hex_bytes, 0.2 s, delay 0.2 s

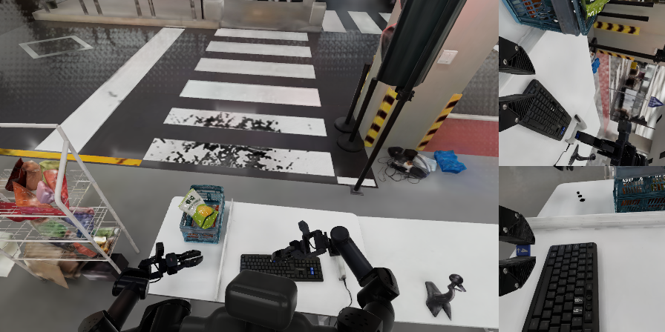R 148 1169 503, -72 69 -3, 69 72 -5, 14. L -225 1170 513, 89 25 37, 44 -28 -85, 24. Camera 1332, 1 72 69, 100 -2 0

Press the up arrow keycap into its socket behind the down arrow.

82495E7B16E580C7F6FFF74B7607D78847387C3C14
